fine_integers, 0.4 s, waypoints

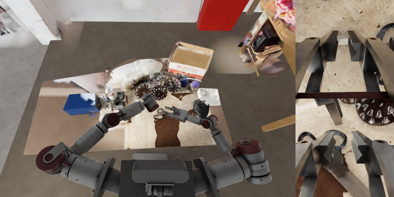R 425 -109 47, 48 69 -54, 82 -57 0, 26. L 473 -11 17, 22 -15 -96, -57 -82 0, 16. Camera -2 38 1191, 42 0 -91, 0 -100 1
42545,-10881,4714,-21473,-11256,-11720,2602,47347,-1065,1683,28937,-9143,3946,1581

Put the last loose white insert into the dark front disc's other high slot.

42604,-10878,4786,-21480,-11240,-11721,2700,47147,-1066,1683,28989,-9112,3940,1429
